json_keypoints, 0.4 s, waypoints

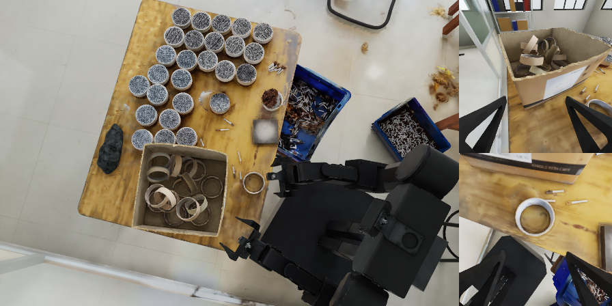R 323 -18 57, 41 33 -85, 61 -80 -2, 99. L 366 231 137, 93 1 -37, 0 -100 -1, 99. Camera 405 178 1413, 9 -14 -99, -85 -53 0
{"right": {"points": [274.6, -57.4, 159.5, 287.2, 29.4, 58.1, 359.6, -65.6, 56.2]}, "left": {"points": [254.6, 230.2, 181.0, 366.5, 171.3, 136.7, 366.1, 290.5, 137.5]}}

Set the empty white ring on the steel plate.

{"right": {"points": [310.4, -32.4, 133.8, 320.0, 52.2, 30.2, 394.2, -41.3, 29.6]}, "left": {"points": [255.5, 228.7, 183.0, 367.4, 169.7, 138.7, 367.0, 289.0, 139.5]}}
